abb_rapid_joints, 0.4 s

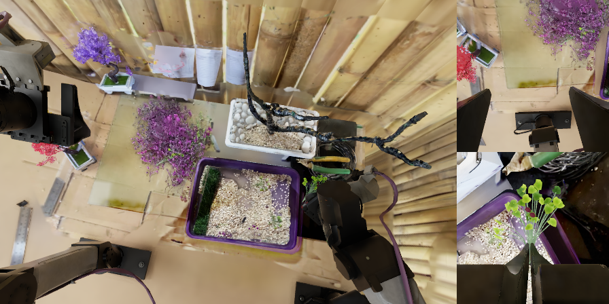R joints 30 65 44 -34 19 58, 258 -191 116, 63 -1 -78, -43 -84 -34, 1. L joints 11 84 111 -88 6 9, 271 351 320, 50 -1 -87, 0 -100 1, 87. Camera 150 1 763, 28 6 -96, 18 -98 -1
T_ROB_R: MoveAbsJ [30.0,65.1,43.9,-34.1,19.4,57.8], vmax, fine, tool0;
T_ROB_R: g_MoveTo 0.9;
T_ROB_L: MoveAbsJ [10.7,84.3,111.2,-87.7,6.0,9.3], vmax, fine, tool0;
T_ROB_L: g_MoveTo 87.0;

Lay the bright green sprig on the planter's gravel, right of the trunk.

T_ROB_R: MoveAbsJ [37.5,67.4,45.8,-28.1,30.1,81.3], vmax, fine, tool0;
T_ROB_R: g_MoveTo 0.0;
